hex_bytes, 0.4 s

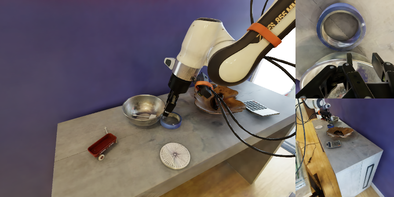R 73 359 471, -27 96 7, -25 0 -97, 39. Camera 446, -1 54 84, 100 1 0

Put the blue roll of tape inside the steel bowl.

88E82B83F8037907F7911
